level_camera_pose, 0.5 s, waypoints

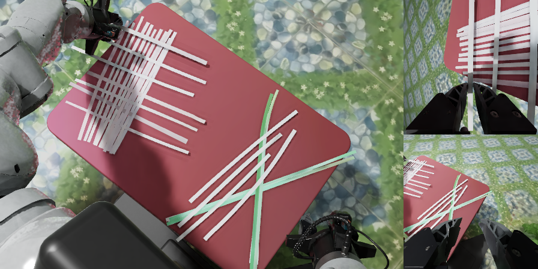R 224 854 65, 7 82 57, 99 0 -13, 39. L -213 1012 566, 35 85 39, -35 50 -79, 9. Camera 1040, 0 96 27, 100 0 0
R556714266507582557599500487039 L447753392535585539465550421009

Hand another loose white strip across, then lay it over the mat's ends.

R556714266508582557599500487040 L447754392534585539466550420000
